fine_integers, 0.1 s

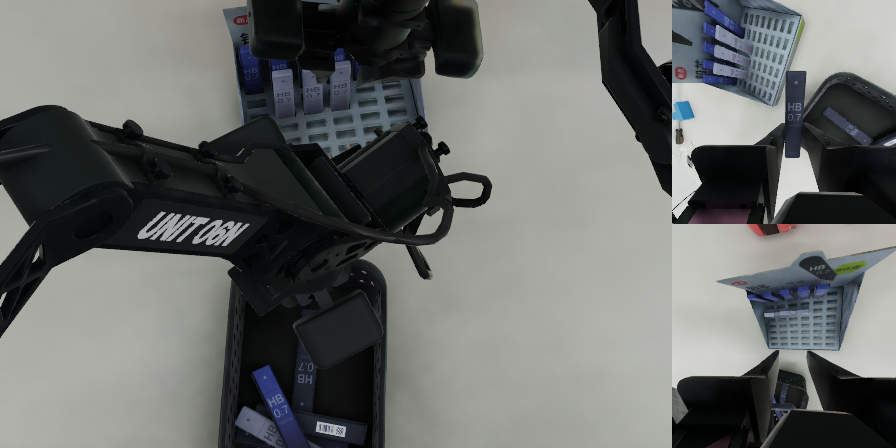R 420 -34 163, 7 24 -97, 6 -97 -24, 32. L 281 14 131, 41 8 -91, -80 -45 -40, 17. Camera -13 -13 838, 40 -2 -92, -2 -100 1
42016,-3355,16304,-28978,-719,-1151,3234,28091,1441,13076,-24094,14573,-4588,1736

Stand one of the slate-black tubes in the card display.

40342,-3231,17420,-28059,-179,747,3312,28946,1527,13528,-24638,12646,-5864,0
